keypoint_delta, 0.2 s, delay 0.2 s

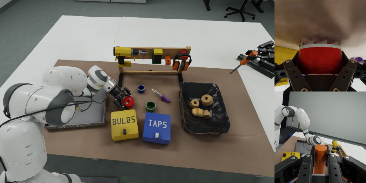R 448 375 444, -99 4 14, 13 -25 96, 21. L -61 845 500, 69 59 -41, 49 3 87, 79. Camera 866, -1 81 58, 100 1 0

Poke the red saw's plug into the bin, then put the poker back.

R500500500502495520497505480 L504505504485493468525499538
